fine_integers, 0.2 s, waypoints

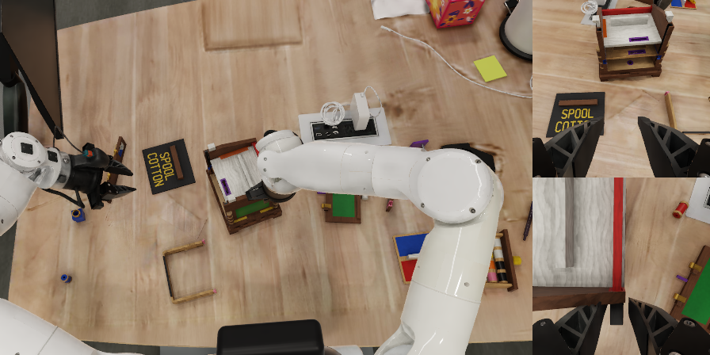R 424 -42 134, 14 4 -99, 30 -95 0, 21. L 459 290 192, 12 -63 -77, -98 -20 0, 35. Camera 16 -1 1169, 40 -2 -91, -7 -100 -1
42376,-4226,13409,-30760,-4690,-2344,2120,45850,29026,19199,20176,-16496,7253,3517

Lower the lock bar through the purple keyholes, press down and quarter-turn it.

42046,-4253,14239,-30765,-4700,-2277,2660,45876,29041,19207,20172,-16501,7245,3583
